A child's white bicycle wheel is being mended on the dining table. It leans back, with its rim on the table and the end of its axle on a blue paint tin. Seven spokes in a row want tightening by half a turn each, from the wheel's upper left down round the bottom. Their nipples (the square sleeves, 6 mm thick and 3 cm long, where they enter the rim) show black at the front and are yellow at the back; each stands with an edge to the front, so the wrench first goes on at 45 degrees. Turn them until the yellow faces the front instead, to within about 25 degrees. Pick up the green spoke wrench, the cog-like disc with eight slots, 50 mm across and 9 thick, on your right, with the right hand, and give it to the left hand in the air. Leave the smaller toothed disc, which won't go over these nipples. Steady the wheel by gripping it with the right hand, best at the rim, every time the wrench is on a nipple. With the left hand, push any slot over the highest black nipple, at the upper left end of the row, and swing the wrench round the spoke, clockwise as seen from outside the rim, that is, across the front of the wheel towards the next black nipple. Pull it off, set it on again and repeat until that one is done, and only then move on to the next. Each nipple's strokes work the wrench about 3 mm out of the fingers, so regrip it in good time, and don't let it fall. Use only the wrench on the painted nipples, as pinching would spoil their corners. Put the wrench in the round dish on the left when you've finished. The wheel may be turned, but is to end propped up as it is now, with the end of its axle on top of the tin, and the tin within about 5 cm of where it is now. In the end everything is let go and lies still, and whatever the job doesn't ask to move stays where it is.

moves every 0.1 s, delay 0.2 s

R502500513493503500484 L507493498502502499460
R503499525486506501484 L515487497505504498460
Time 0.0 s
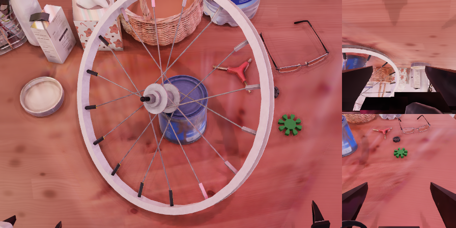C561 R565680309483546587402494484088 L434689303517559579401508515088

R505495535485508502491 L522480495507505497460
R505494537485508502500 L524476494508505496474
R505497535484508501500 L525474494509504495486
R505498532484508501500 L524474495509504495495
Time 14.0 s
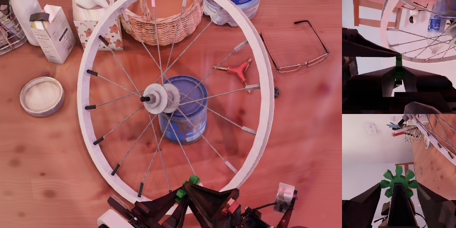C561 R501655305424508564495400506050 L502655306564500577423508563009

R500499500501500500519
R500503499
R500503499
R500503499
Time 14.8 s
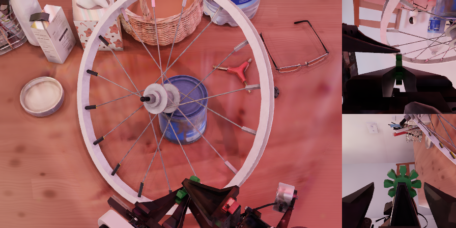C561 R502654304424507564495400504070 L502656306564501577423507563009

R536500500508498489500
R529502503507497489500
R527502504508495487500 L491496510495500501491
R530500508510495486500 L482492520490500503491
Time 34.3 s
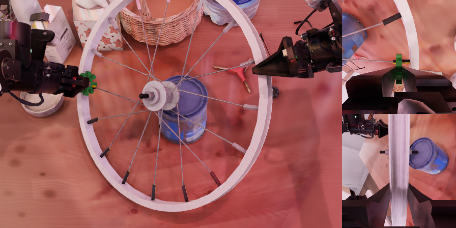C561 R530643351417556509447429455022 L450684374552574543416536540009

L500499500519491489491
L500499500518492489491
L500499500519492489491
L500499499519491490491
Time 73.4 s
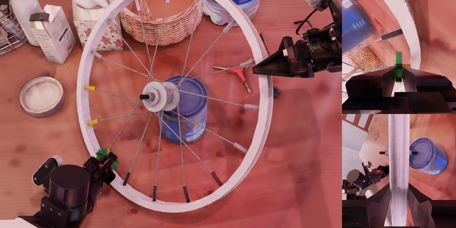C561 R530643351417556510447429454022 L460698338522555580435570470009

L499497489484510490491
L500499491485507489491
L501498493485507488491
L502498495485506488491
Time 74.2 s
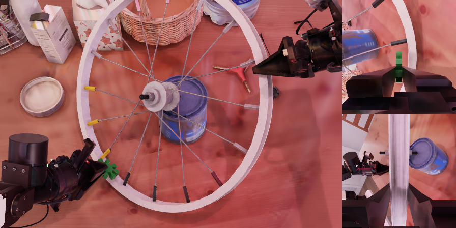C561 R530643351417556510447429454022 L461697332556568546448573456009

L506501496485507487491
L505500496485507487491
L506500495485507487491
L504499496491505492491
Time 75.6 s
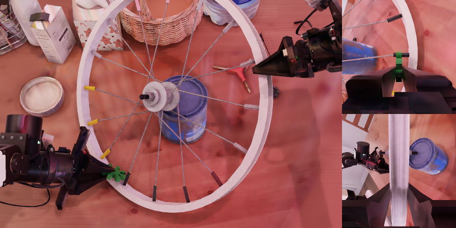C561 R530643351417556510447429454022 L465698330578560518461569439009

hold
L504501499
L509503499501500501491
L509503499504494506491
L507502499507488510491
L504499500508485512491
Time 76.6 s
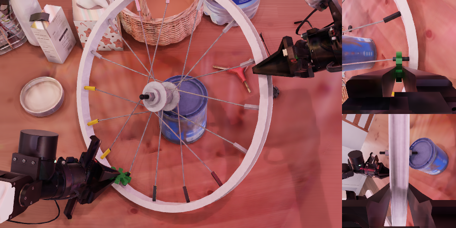C561 R530643351417556510447429455022 L467698329561569538458569441009

L501498500509482513491
L501498501510482513491
L501498501510482512491
L500498500510482512491
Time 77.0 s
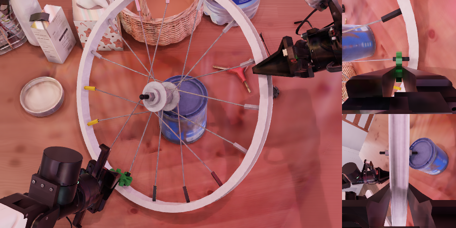C561 R530643351417556510447429455022 L468698328539573556458568440009

L500498500510482512491
L500499500510482513491
L500499500510482513491
L496495500504493503491
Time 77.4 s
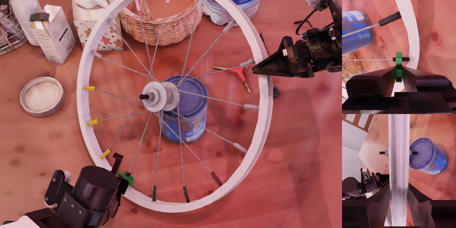C561 R530643351417556510447429455022 L469698327514570570458568440009

L492492499497505493491
L489489497493513488491
L487490496492515489491
L491494496492516489491
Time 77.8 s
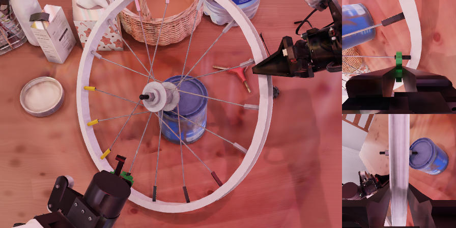C561 R530643351417556510447429454022 L468696326512569571460569440009

L497498497492516489491
L501501498492516489491
L502500499493516488491
L502500500493516488491
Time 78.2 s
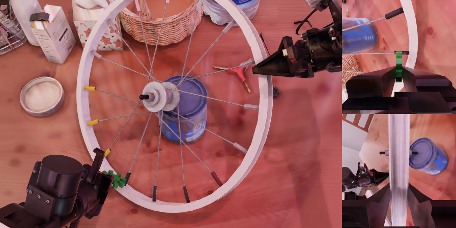C561 R530643351417556510447429454022 L465694325537573558460569439009

L503501500492516488491
L503502501492516487491
L503503500492516487491
L504503500492516487491
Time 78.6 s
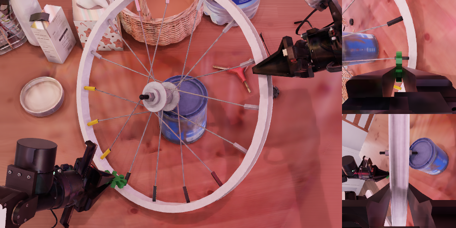C561 R530643351417556510447429454022 L466694325558570541460569439009

L505503500493517487491
L503502499496511492491
L502502497498505497491
L501501498
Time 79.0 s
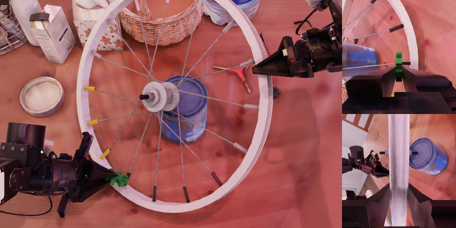C561 R530643351417556510447429454022 L467695326575562522460569440009

hold
hold
L503505502
L506510505
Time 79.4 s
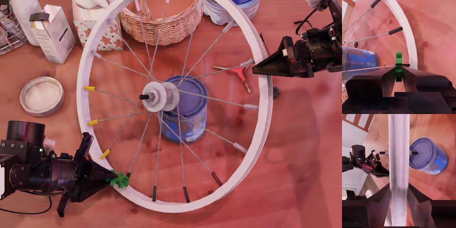C561 R530643351417556510447429454022 L467695326577561519460569440009

L507508506504494504491
L506505505507488509491
L504501504509484513491
L502499503509483513491
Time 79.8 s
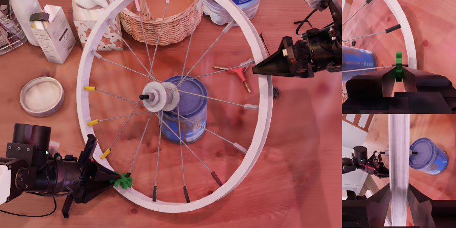C561 R530643351417556510447429454022 L469698326574563523459569440009

L501499502509482513491
L501499502509482512491
L501499502509482512491
L501499502510482513491
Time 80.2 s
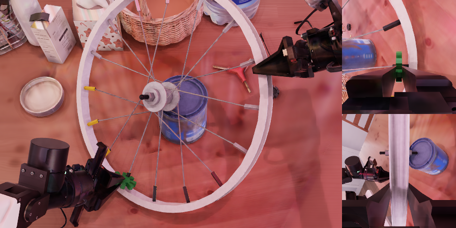C561 R530643351417556510447429454022 L470698326556571543458569440009

L501499503510482513491
L501499503510482513491
L501500503510481512491
L500500503510481512491
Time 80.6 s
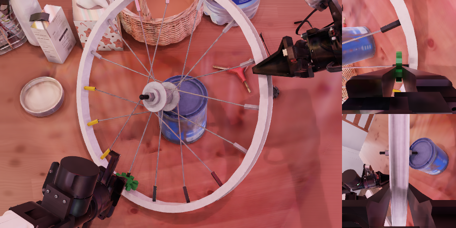C561 R530643351417556510447429454022 L471698326533573560458568440009

L500499502510481512491
L500499502510482513491
L499496499504493503491
L498493496498505492491
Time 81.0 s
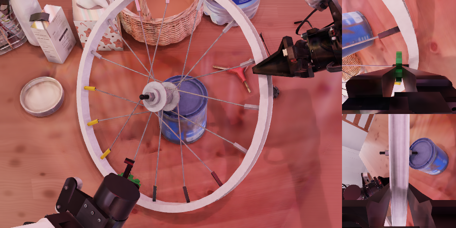C561 R530643351417556510447429454022 L472699326507569572458567439009

L499489491493513487491
L498487490493515488491
L492489495493515488491
L485493500492515489491
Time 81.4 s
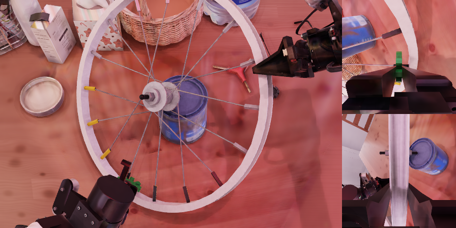C561 R530643351417556510447429455022 L472696323518571568460569439009

L482497507492516489491
L483499509493516489491
L491499507496511493491
L495502507497510493491
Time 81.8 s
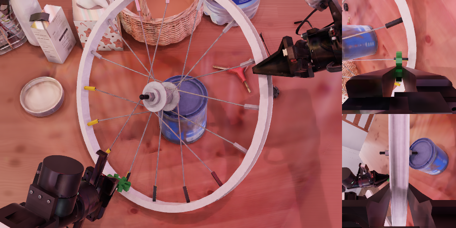C561 R530643351417556510447429455022 L467694324542573554461568439009

L495504509496510492491
L493504510496510493491
L497503508497510493491
L499503506496510493491
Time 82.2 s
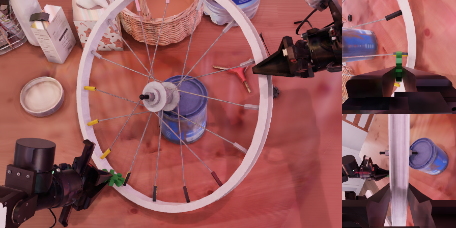C561 R530643351417556510447429455022 L464695327556571543461568439009

L499504505496509493491
L500503503497507495491
L501504502495510492491
L503504503493514489491
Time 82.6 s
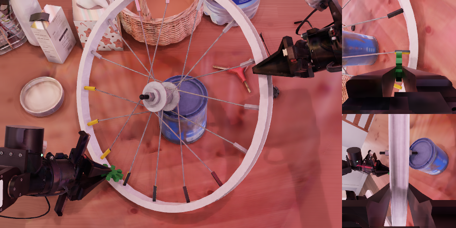C561 R530643351417556510447429455022 L463696329567567532460569439009

L502504500495510492491
L502502496498505497491
L501500498
hold
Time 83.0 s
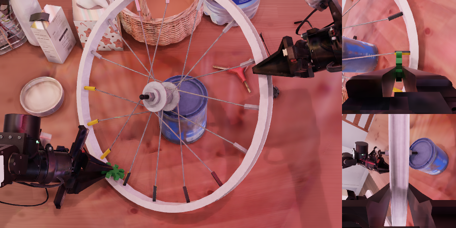C561 R530643351417556510447429455022 L464697331576561520460569440009

hold
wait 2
L505503498
L511505498
L510504498503494504491
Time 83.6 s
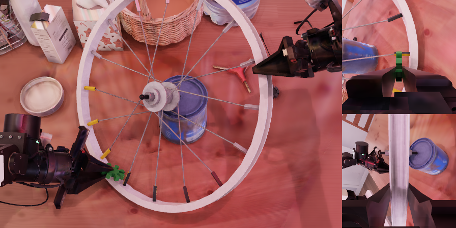C561 R530643351417556510447429455022 L464697330577561519460569440009

L507502500506488509491
L503498501508484512491
L501496502509483512491
L500496501509483512491
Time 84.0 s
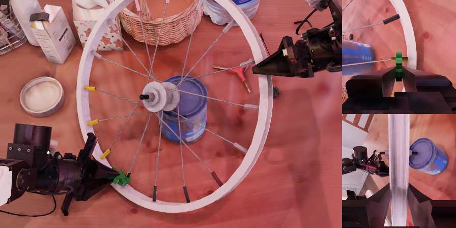C561 R530643351417556510447429455022 L467699329570566528459569440009

L500496501510482512491
L501496501510482512491
L500496501510482512491
L500496501510482512491
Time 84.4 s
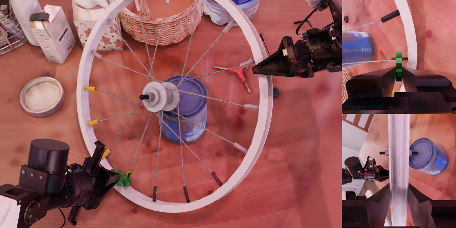C561 R530643351417556510447429455022 L468699328550572547458568440009

L501496501510482513491
L501497501510482513491
L500497501510482512491
L500497501511482512491
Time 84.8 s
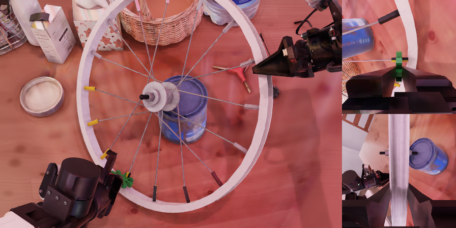C561 R530643351417556510447429455022 L468698327526573563458568440009

L500497501511481512491
L496494500504493502491
L493491499497505492491
L490488498493513487491
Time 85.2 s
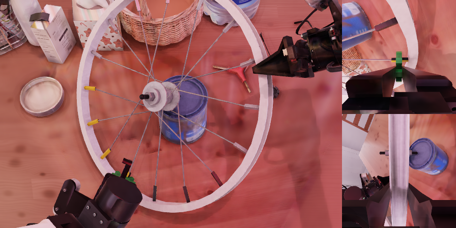C561 R530643351417556510447429455022 L469698326503567574457568440009

L488487497493515488491
L491491497492515489491
L496496498492516489491
L500499499492516488491
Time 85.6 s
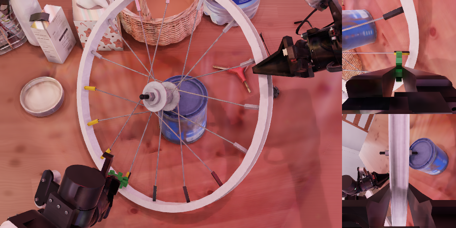C561 R530643351417556510447429455022 L466694325524572566460569439009

L501498500493516487491
L502498501494516487491
L503499501493516487491
L503500502493516487491
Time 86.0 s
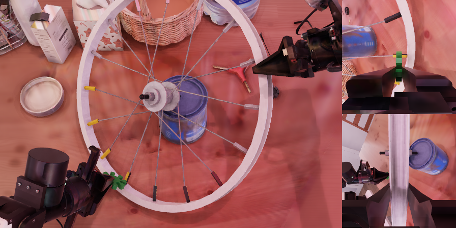C561 R530643351417556510447429455022 L465694325548573550460568439009

L503500501493516487491
L503501501493516487491
L504502501493517487491
L503501500496511492491
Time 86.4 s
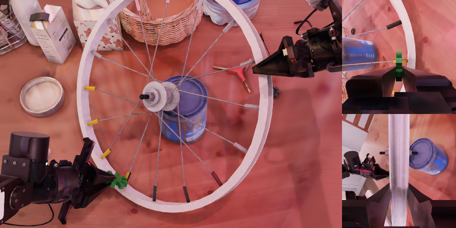C561 R530643351417556510447429455022 L466695325568567531460568439009

L501500498499505496491
L501498498
hold
hold
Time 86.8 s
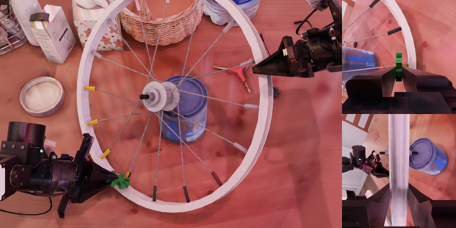C561 R530643351417556510447429455022 L467695325577561519460569440009

hold
L503503504
L506507506
L507508506503494505491
L505505504506489509491
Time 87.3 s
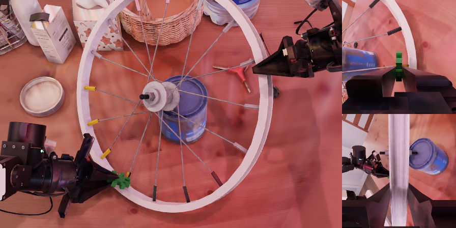C561 R530643351417556510447429455022 L468696326577561519460570440009

L503501503508485512491
L502499502508483513491
L502499502508482513491
L502499502509482513491
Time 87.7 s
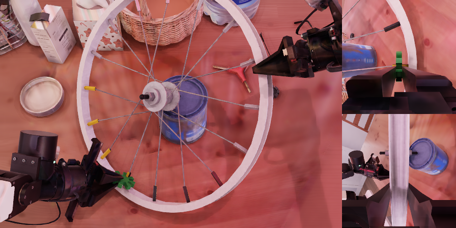C561 R530643351417556510447429455022 L469698326566568533459569441009

L502499502509482513491
L502499502510482513491
L501500503510482512491
L501500503510482512491
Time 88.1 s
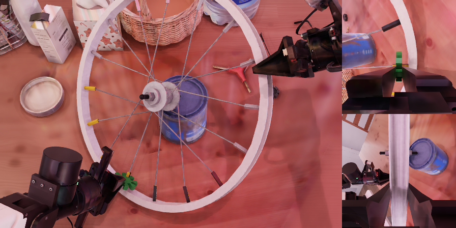C561 R530643351417556510447429455022 L470698326545573552458568440009

L501500503510482513491
L501500502510481513491
L500499502510481512491
L500499502510482512491
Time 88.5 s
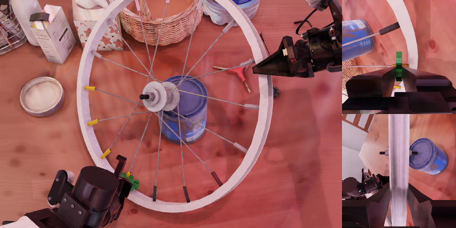C561 R530643351417556510447429455022 L471698326520571567458568440009

L499496499503494503491
L499493496497505493491
L499489491493513488491
L498488489492515488491
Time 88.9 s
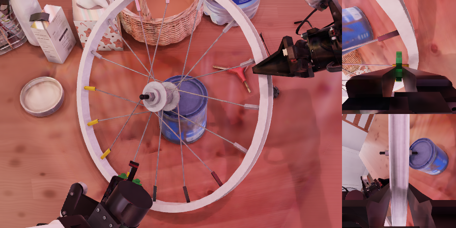C561 R530643351417556510447429455022 L472698325506568573459568440009

L498491491492511487491
L499495493491508485491
L500498494491506484491
L502497496491505484491
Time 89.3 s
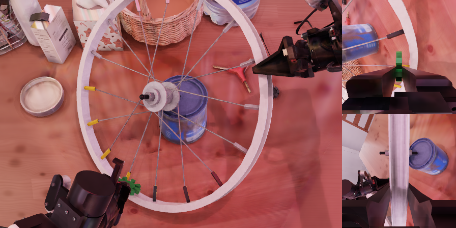C561 R530643351417556510447429455022 L472694321530572563463569438009

L504498497491505483491
L505498499491504483491
L506499500491504482491
L506500501492504482491
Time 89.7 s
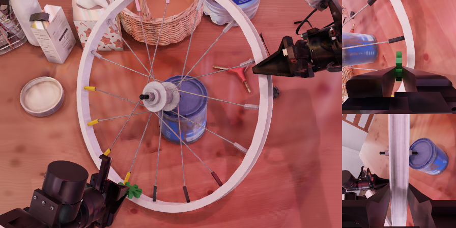C561 R530643351417556510447429455022 L473694319550571550473568432009

L507500501492504482491
L508499502491505482491
L508498502491505481491
L507497502491505481491
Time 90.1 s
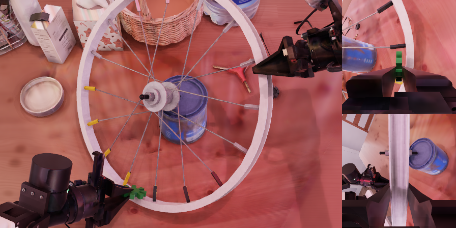C561 R530643351417556510447429455022 L475695319567563538483564425009

L505497502495503488491
L503496502499501495491
L501497502
L500499502
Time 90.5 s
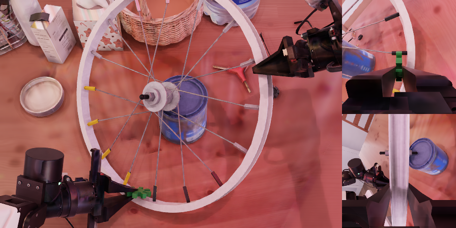C561 R530643351417556510447429455022 L477695319580553528490558419009

L500499502
L500499502
hold
hold
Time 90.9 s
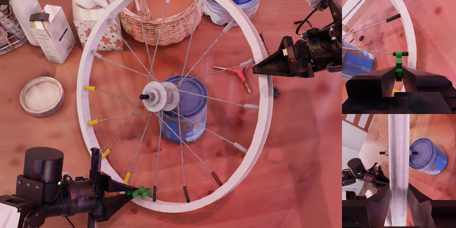C561 R530643351417556510447429455022 L478694319580552529490559420009

L506501501
L512502502500499499491
L511501502500495505491
L508499501501491511491
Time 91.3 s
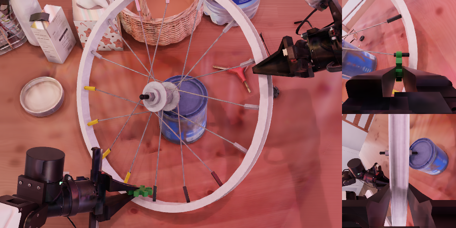C561 R530643351417556510447429455022 L479694319580552529491559420009

L503498500501487516491
L500499499501486518491
L500499498501486518491
L500499498501486518491
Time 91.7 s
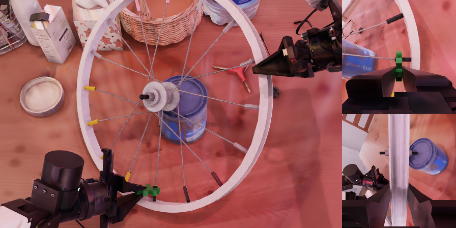C561 R530643351417556510447429455022 L482694319568562539491559420009

L500499498501485518491
L500499498501485518491
L500499498501485518491
L500499498501486519491
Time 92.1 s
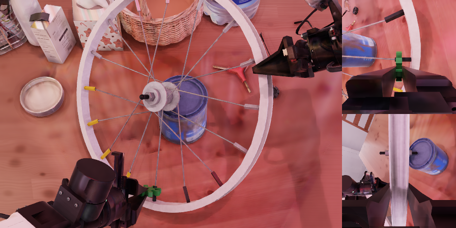C561 R530643351417556510447429455022 L482693319544574550491559420009

L499499498501486519491
L499500498501486518491
L500500498502485518491
L500500498502485519491
